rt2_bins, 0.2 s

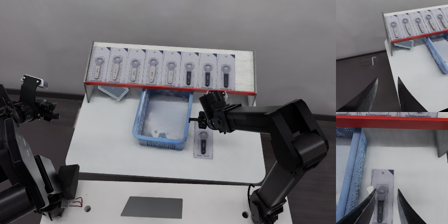R 328 -173 84, 54 -1 -84, -1 -100 1, 36. L 291 366 204, 75 -23 -62, -29 -96 0, 35. Camera -215 -36 943, 55 2 -83, 5 -100 1

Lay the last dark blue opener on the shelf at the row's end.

0 97 140 113 128 137 128 151 128 128 128 128 128 128 150
